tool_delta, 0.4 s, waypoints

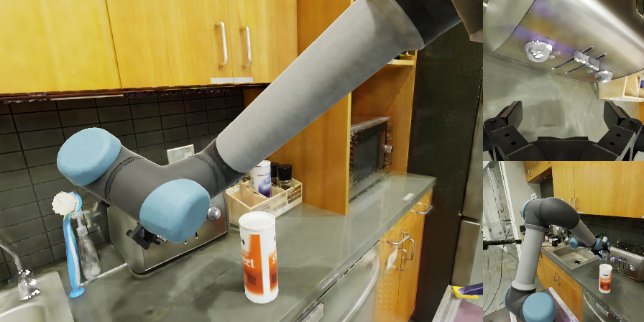R -175 262 529, 9 70 70, 55 -63 56, 85. Camera 438, -2 25 97, 100 8 0

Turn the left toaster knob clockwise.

R538458579474498482501
